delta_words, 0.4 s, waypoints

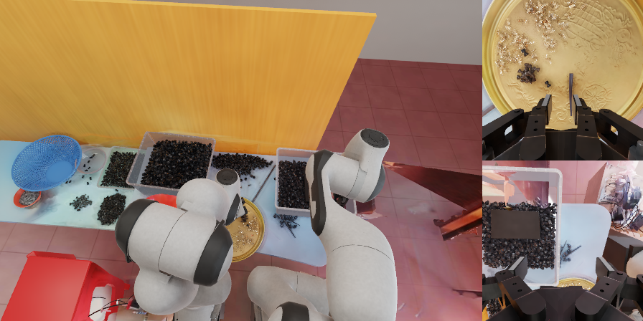R 326 857 388, -2 100 0, -7 0 -100, 85. L -37 1098 405, 0 100 0, -92 0 -38, 26. Camera 1178, 1 86 52, 100 -1 0

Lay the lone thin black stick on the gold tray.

R down 1 L right 6 up 48 near 6 tipaway 1 cw 1 tipleft 1 open 54
